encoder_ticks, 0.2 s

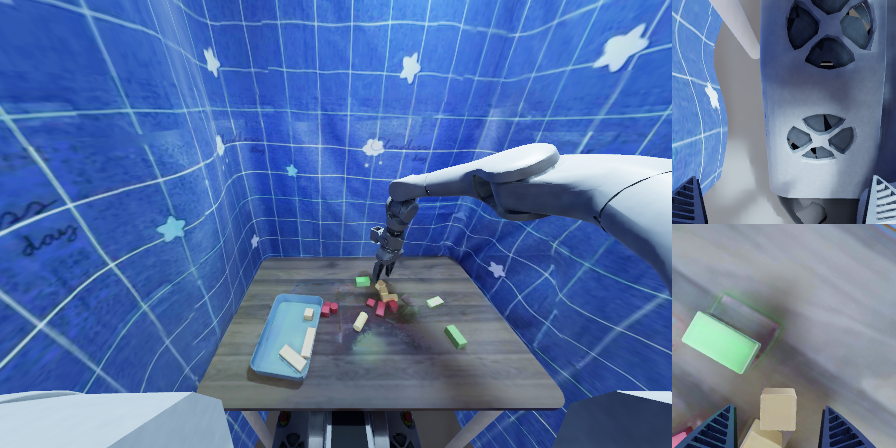R joints 25 -20 -123 -56 109 -62 3, 459 -158 66, 9 6 -99, 53 -85 0, 59. L joints 117 0 0 -106 -1 55 1, -89 241 -283, 7 2 -100, 1 -100 -2, 119. Base. Camera -121 23 648, 87 1 -49, 0 -100 -1
2338,1822,650,1407,3289,1347,2087,59,3379,2053,2043,843,2040,2672,2062,119,0,0,2048

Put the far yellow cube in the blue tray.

2335,1823,648,1409,3290,1351,2087,61,3379,2053,2043,843,2040,2672,2062,119,0,0,2048
